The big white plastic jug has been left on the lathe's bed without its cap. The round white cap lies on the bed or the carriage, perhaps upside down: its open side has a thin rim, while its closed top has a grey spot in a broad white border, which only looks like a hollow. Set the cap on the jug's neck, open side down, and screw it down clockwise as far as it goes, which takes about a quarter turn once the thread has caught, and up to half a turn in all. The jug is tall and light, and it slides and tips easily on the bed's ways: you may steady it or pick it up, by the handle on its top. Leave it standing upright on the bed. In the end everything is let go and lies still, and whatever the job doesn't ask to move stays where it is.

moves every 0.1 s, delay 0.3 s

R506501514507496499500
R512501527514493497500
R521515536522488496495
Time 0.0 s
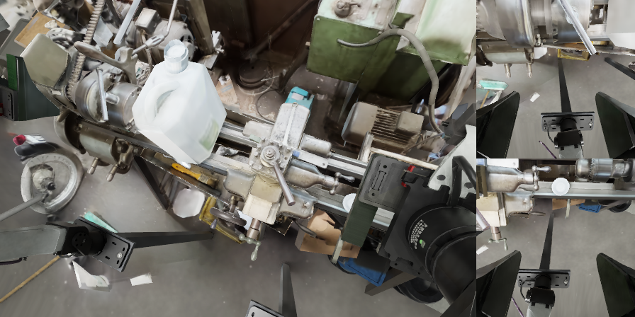C571 R537590253516589542593501463087 L387587310521586546592498461087

R527523539529484494495
R527531531532482492493
R526529528535481488500
R522529520535480485494
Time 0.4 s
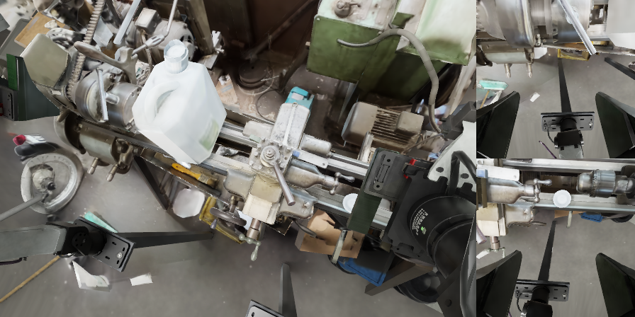C571 R541600258512585551594506468082 L387587310521586546592498461087

R518529514536480482500
R513529508534482479494
R510530504532484477500
R507529510527488479500
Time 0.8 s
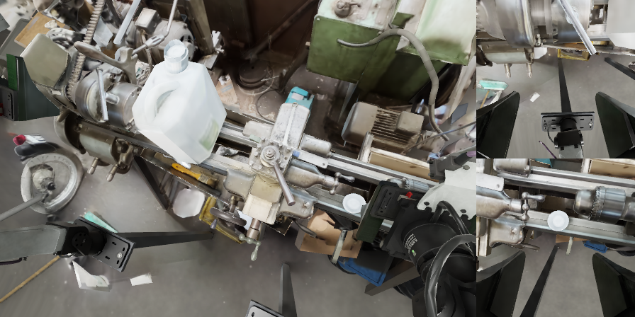C571 R547621257507571570597511480075 L387587310521586546592498461087

R506529516522491482500
R503522524515494487500
R502521527510496493500
R497514524506495497500
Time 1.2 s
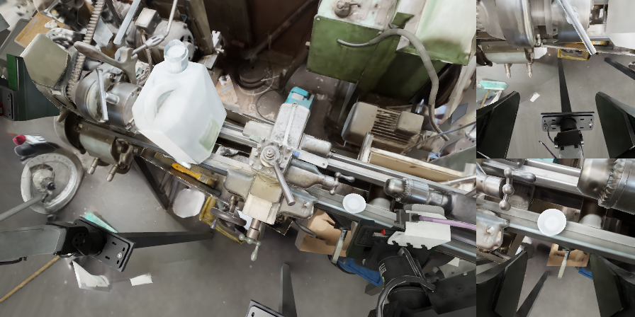C571 R545642254507557582599505488072 L387587310521586546592498461087

R494511517503497500500
R497503510503498499500
R499499507
R501497505
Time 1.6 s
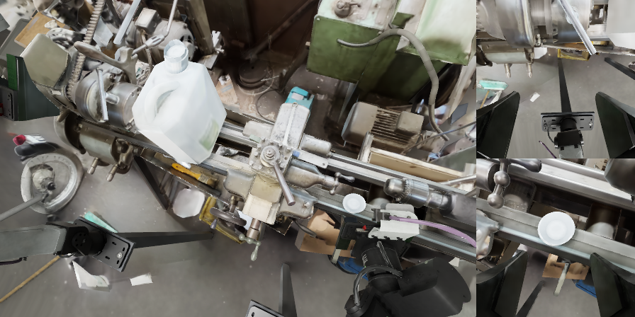C571 R543651258504554584600504493072 L387587310521586546592498461087

R500497505
R499498504
R499499503
R498499502
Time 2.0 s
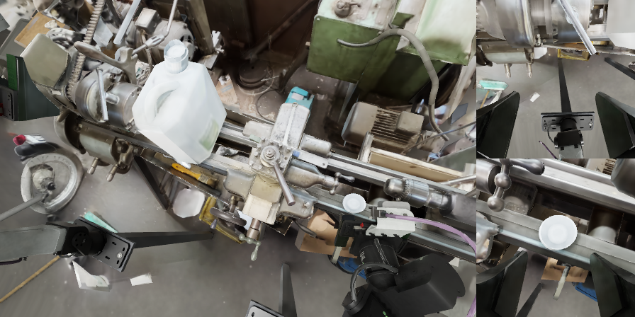C571 R544651259504553585600503493072 L387587310521586546592498461087

R498500501
R498500501
hold
hold
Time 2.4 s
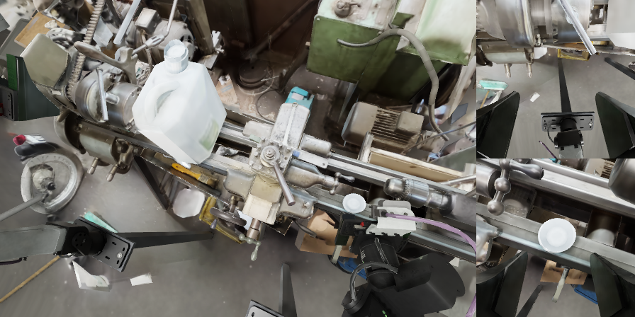C571 R544651260504552586600502494072 L387587310521586546592498461087

hold
R502499504501501499500
R505498508502502498500
R507503514502502498500
R509507519502502497500
R507511518501502498500
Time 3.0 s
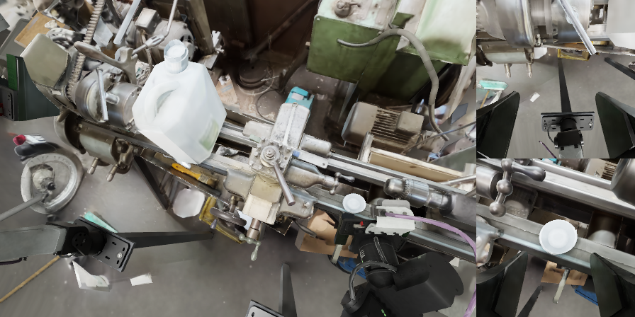C571 R543650261504551586600503494072 L387587310521586546592498461087

R507511517501502498500
R507507511500502498500
R506506507
R506502504500502498490
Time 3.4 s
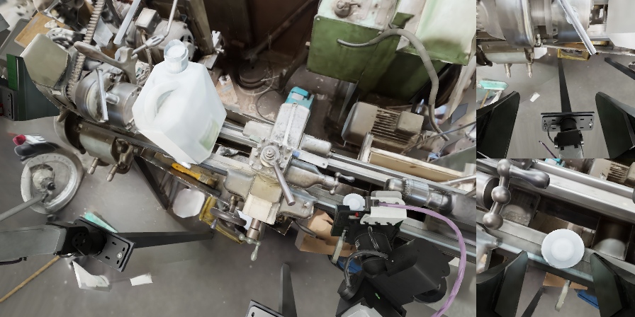C571 R542656266502552586600504495072 L387587310521586546592498461087

R507501503500502498490
R506501501500502498487
R506501501500502498492
R506500501500502498488
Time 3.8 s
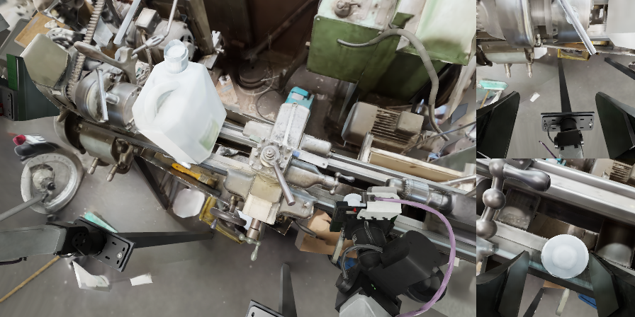C571 R542658267501552585600505495062 L387587310521586546592498461087

R505501500500502498493
R505501500499502499460
R504501500499502499460
R504501499499502499460
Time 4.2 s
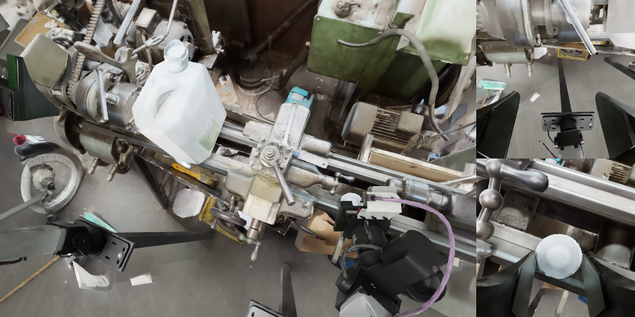C571 R542658267502551586600504495051 L387587310521586546592498461087

R504501500499501499460
R503501500499501499460
hold
hold
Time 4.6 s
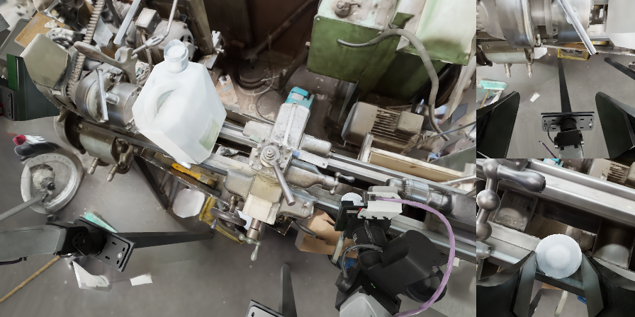C571 R543658268503551586600503494050 L387587310521586546592498461087

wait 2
R494501491496499503490
R486501482493497507490
R484486465492497509490
R483472449492497509490
R488450454498499503490 L511497503501495494500
R490435468504500496490 L521494507501490488500
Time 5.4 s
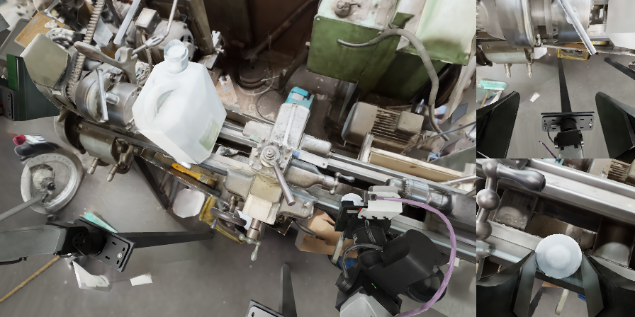C571 R542658265502555584600505494050 L387587310521586546592498461087

R484428501511500492490 L544487510500485477500
R480426526515500489490 L566481510499483467500
R470428537518500492490 L580475507497483462500
R467426537520501495490 L584470504495483459500
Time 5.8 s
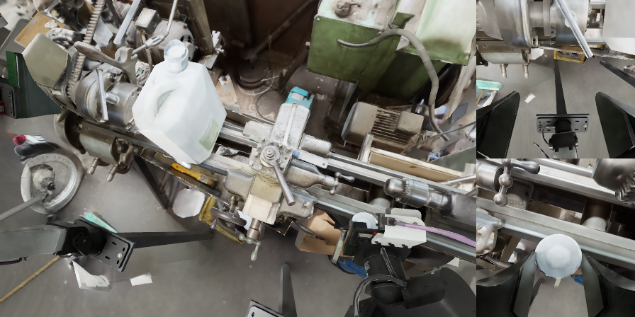C571 R544639255511552585599498488050 L390586311524585548594492467087

R467418529525503497490 L584465499491484458495
R467411525529503498490 L584461496489485457495
R464402519534503501490 L584460491485488457494
R463394514539502503490 L584459486484490456500
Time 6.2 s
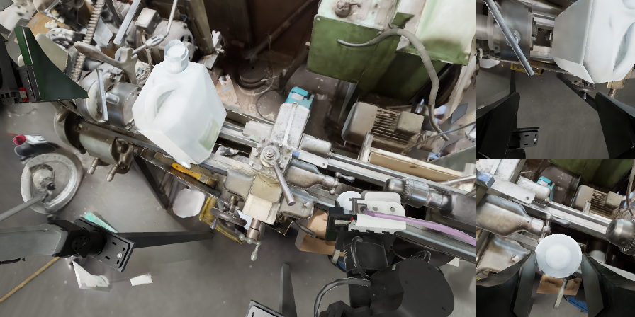C571 R530621266509539592600492494050 L413581311544576549590460481086

R458390512546499509490 L582465478479492456500
R454387510553497515490 L579471471474495457500
R450400503553493522490 L570470460471497458500
R449416494551490528490 L563463453471498459500
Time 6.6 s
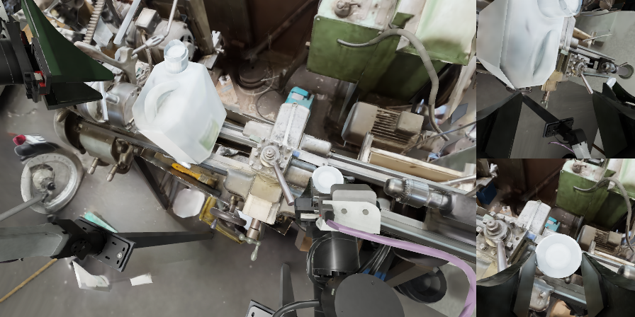C571 R516598273506511599600496495050 L438574306565563543570429498080

R454433482545487533490 L554464444471500463495
R458439472542485536490 L548467440471501467495
R464446462538484537490 L538474445478502476500
R468453456534482538490 L529478453484502484500
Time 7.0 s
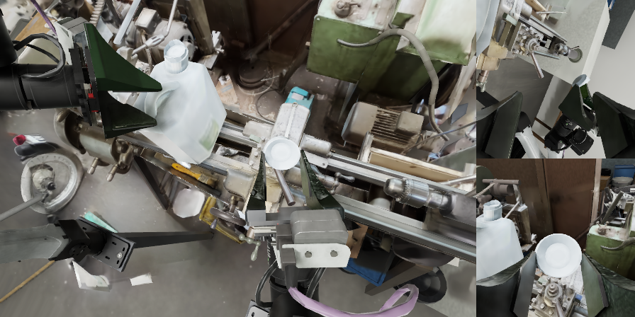C571 R496577275496469595598517510050 L458576293581552527545415526079

R478464458527484532490 L519477467493502489500
R486470461522486527490 L511479477498501492500
R494481472514490518490 L504483489501499494500
R494491481508492511490 L500484496502498494500
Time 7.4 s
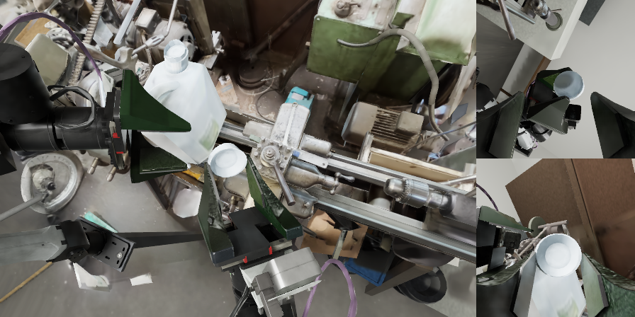C571 R481570268493444583584542535050 L470575275589544512536417542076

R498495487505495506490 L498485499502498494500
R499497491504497504490 L498485499502498495500
R500498493503498502490 L498485499502499495500
R500498493503498502490 L498484499502499495500
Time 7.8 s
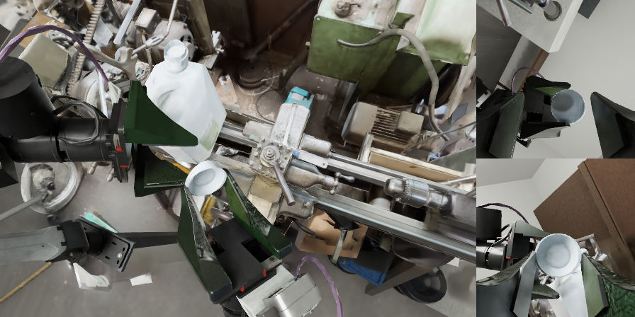C571 R479566263495437577575549545050 L471574273589544511536417543076

R500498493502498501490 L498485498502499495500
R499498493502498501490 L498488499502499496500
R499497493502498501490 L500493499
R500496494502498501490
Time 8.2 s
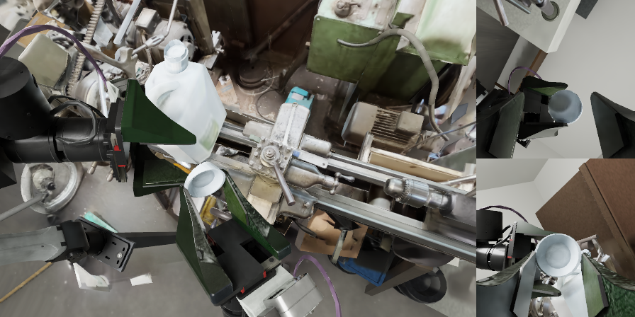C571 R479567263496436577574550545050 L471572273590541512533416542076

R501496496 L501503500
R500498498 L501503500
L501504501
L501503500
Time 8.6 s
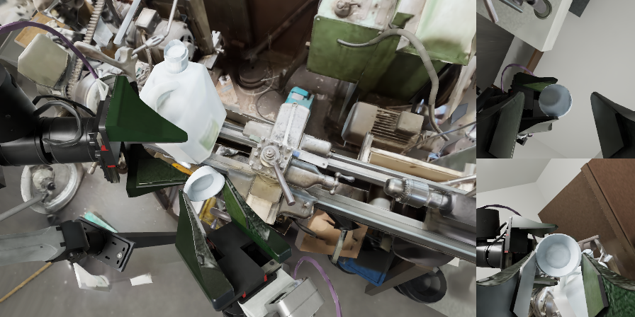C571 R479566261496435576572550547050 L470570272591539513530414541076

L501503500
L501503500
L501503501
L501503501
L501503501
L501503501
L501503501
L501503501
L501503501
L501503501
L501503501
L501502500
L500502500
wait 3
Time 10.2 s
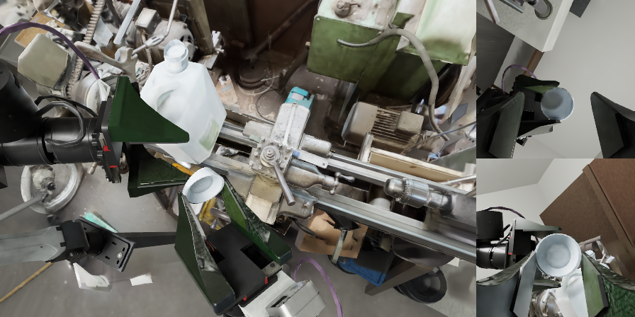C571 R479566261496435575572550548050 L471570272591539513531414541076

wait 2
L502497496497502499500
L504496493494503498500
L510495487491505498500
L515494481488507497500
L517492477491507497500
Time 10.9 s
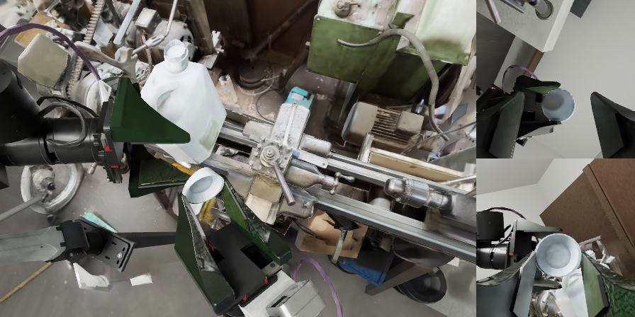C571 R479566261496435575572550548050 L471571273591540513531415543076

L516486476494505496500
L511481480498504496500
L508479486500503495500
L506480490501503495487
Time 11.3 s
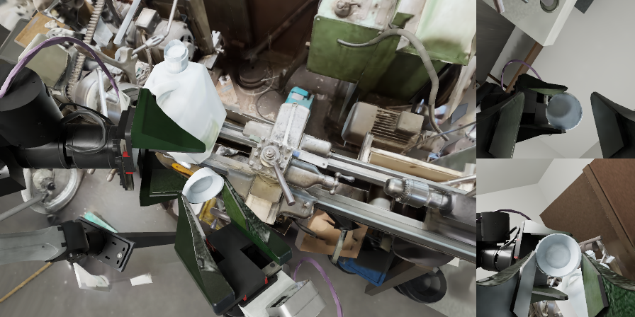C571 R479566261496435575572550548050 L475574267590542505535420550076

L505484493501502496487
L504486495501502497484
L503488493500502498491
L502489492500503498488
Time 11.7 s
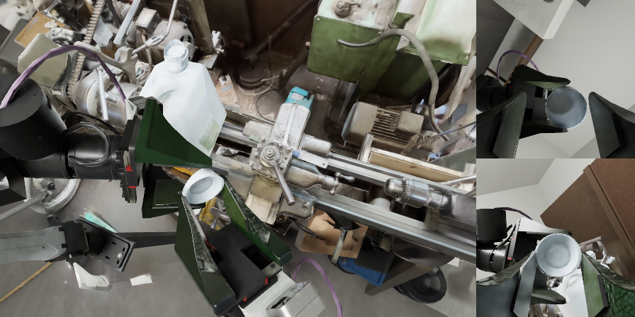C571 R479566261495434575572550548050 L477571265591540504533420550064

L502491491500503498492
L501492491500504499460
L501493490500504499460
L501493490500504499460
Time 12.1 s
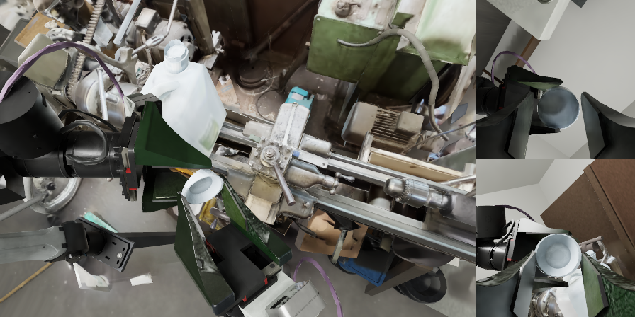C571 R479566261495434575572550548050 L478570266592539505531419550051

L500494491500504499460
R500502501 L500495491500504499460
R500502502 L500496492500503499490
R500503502 L499496492500503499490
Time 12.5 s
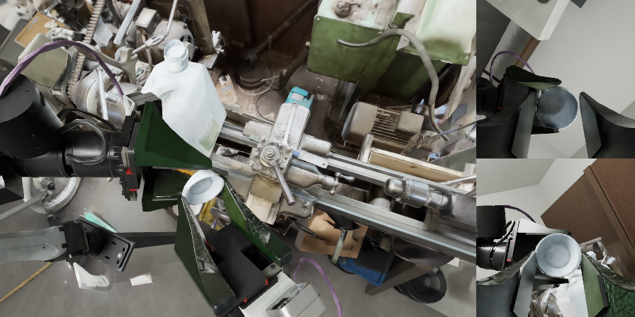C571 R479565261496434575572550548050 L478570265592539505532419550050

R499503502 L499497493500503499490
R499502502 L499498494
R499502502 L499499495
R500502502 L499499495
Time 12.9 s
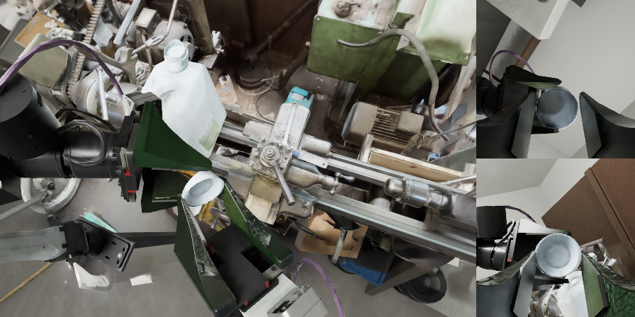C571 R479564260496433574572550549050 L478569265592539505532419550050

L499499495
L499499495
R500501501499500499526 L499499495
R500501501499500499526 L499499495
R499502501499500499522 L499499496
L498501511501496500490
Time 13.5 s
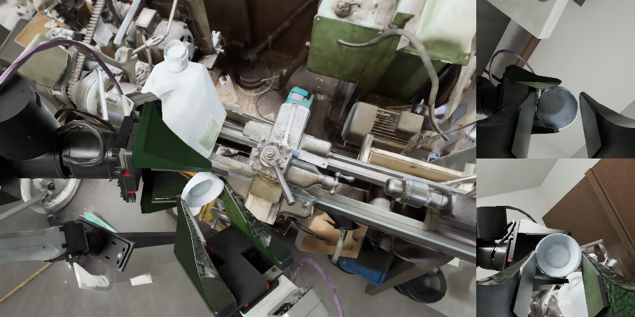C571 R479564260496433574572550549051 L478569264592539505532419549050

R501498499 L498501513501495500490
R501497499 L498501513501495500490
R501498499 L498501512501496500490
R501498499 L493504513503499500490
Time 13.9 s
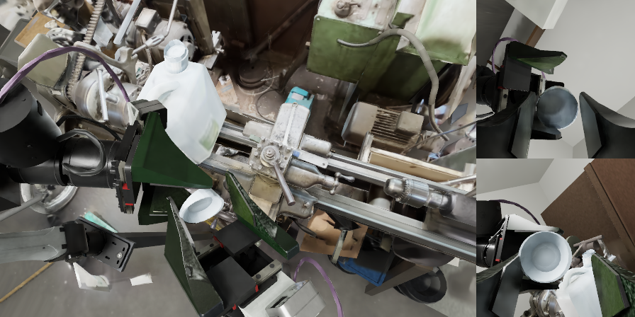C571 R479566261495435576572550548075 L479568260592538498534420548050

R501497499 L488507516505502501490
R508501498498504499500 L476512534516504502490
R515503497496508498500 L466516548526506503490
R515492500494518496487 L464514552536507505490
R514477501494526494487 L467508546543508507490
R486478513490527492479 L473500538547511508490
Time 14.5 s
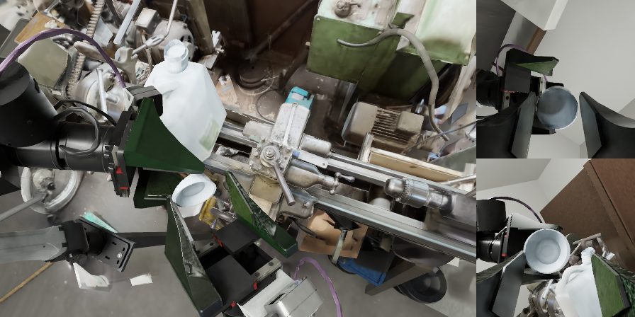C571 R479567261494437578574550546075 L474569270593538500535414538050

R466483521488525492486 L476500538548511509490
R445508528482521488481 L476508543547510512490
R441521526481518486489 L475513546546509514490
R445522521485515487484 L473515547546509514490
